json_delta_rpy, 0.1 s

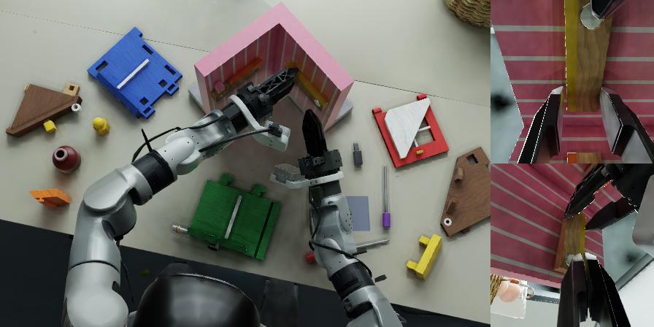R 385 -79 127, 88 41 23, -42 47 77, 0. L 442 -39 133, 75 -67 -2, -2 1 -100, 30. Camera 77 -32 936, 25 5 -97, 20 -98 0

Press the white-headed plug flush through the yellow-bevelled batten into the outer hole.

{"right": {"position": {"x": 0.8, "y": 0.9, "z": -0.8}, "rotation": {"roll": -1.1, "pitch": -0.4, "yaw": -0.7}}, "left": {"grip": 0.00}}
